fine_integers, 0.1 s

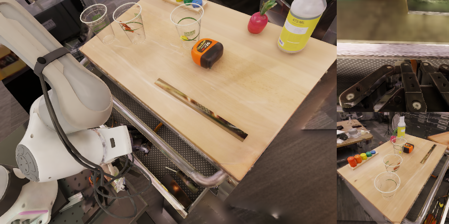R 351 -88 -104, 57 4 -82, -8 100 0, 9. Camera 320 -372 451, 20 46 -86, 71 -68 -20
35100,-8804,-10363,-980,25273,243,871

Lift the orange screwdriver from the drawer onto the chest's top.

34871,-11380,-9681,-602,25022,278,37
